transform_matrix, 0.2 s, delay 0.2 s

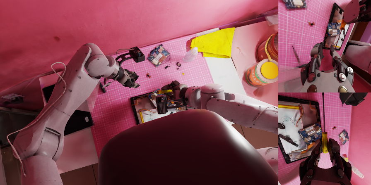R 311 -139 87, 40 45 -80, 91 -9 41, 19. L 371 -22 109, -31 -49 -82, -83 -28 48, 19. Camera 189 13 1015, 15 -4 -99, -27 -96 0
right matrix: -0.115 0.907 0.404 0.311 0.888 -0.089 0.451 -0.139 0.445 0.411 -0.796 0.087; gripper: 0.019
left matrix: 0.463 -0.831 -0.308 0.371 -0.826 -0.279 -0.490 -0.022 0.322 0.481 -0.816 0.109; gripper: 0.019

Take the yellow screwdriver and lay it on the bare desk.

right matrix: 0.165 0.901 0.402 0.285 0.872 -0.323 0.367 -0.200 0.461 0.290 -0.839 0.074; gripper: 0.000
left matrix: 0.452 -0.867 -0.212 0.392 -0.849 -0.345 -0.400 -0.058 0.273 0.361 -0.892 0.082; gripper: 0.018
